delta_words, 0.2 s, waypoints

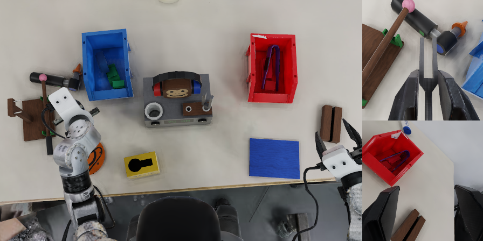R 325 740 176, -18 26 95, 73 -61 31, 56. L -283 863 275, -42 64 64, 84 -1 55, 19. Camera 922, 0 97 26, 100 0 0

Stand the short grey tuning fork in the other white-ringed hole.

R right 0 tipaway 0 close 1 L up 2 away 1 tipaway 0 close 13
